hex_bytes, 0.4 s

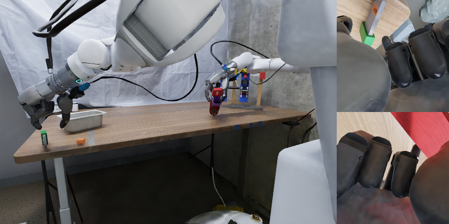R 240 118 895, 2 98 -17, 98 -5 -18, 49, tips -75 -136 221, -74 -198 222, -31 -144 124, -10 -148 122, 4 -150 111. L -363 155 535, -8 99 12, -94 -4 -33, 47, tips -56 134 228, -55 192 229, -23 143 133, -3 147 129, 11 154 117. Camera 228, 0 20 98, 100 0 0

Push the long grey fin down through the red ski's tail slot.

800800800800800800F5780080080080080080080080080080080080080080080065A97791080C98473D811800800800800800800800800800800800800800800800
